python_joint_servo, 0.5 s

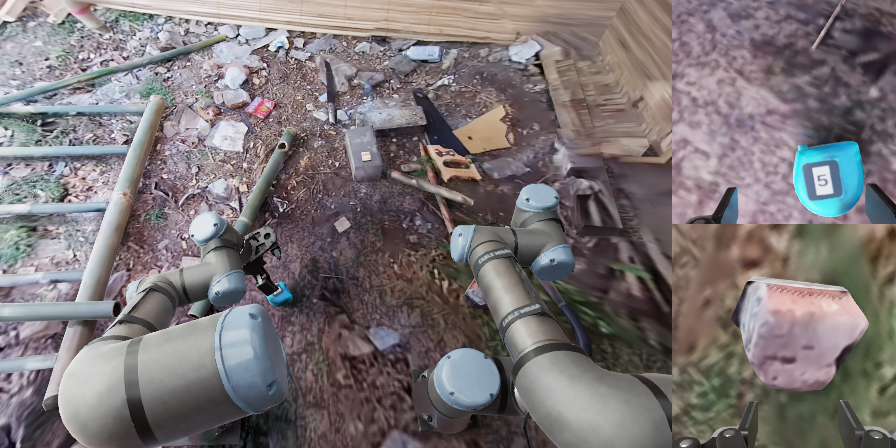R joints -96 -71 -137 -69 82 -63, 255 -481 128, -14 -13 -98, 84 -54 -5, 58. L joints -73 -75 -151 -44 72 81, 317 151 77, 10 -30 -95, -91 -42 4, 87. Camera -196 -3 1070, 57 -3 -82, -3 -100 1
right.servo_j([-1.668, -1.241, -2.390, -1.212, 1.427, -1.092])
right.gripper.move(0.058)
left.servo_j([-1.278, -1.301, -2.630, -0.773, 1.248, 1.415])
left.gripper.move(0.087)

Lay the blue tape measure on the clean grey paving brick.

left.servo_j([-1.243, -1.235, -2.723, -0.748, 1.229, 1.444])
